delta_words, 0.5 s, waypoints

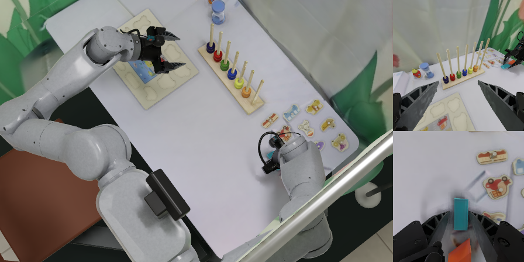R 253 1759 369, -12 98 17, 83 1 56, 36. L -53 1565 657, 80 57 18, 22 1 -98, 78. Camera 1780, 0 97 26, 100 0 0

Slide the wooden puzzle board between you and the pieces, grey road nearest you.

R right 3 up 38 near 6 tipaway 0 open 1
